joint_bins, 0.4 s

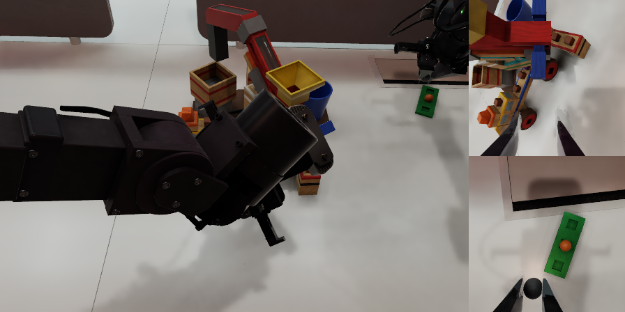R joints -3 129 118 -51 1 4, 547 -334 90, 42 -4 -91, -12 -99 -1, 16. L joints -62 86 58 -21 -35 21, 262 10 148, 72 -22 -65, -67 -44 -60, 33. Camera -74 40 533, 68 -2 -74, 0 -100 2

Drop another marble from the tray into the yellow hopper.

146 77 82 131 115 108 0 128 128 128 128 128 128 94
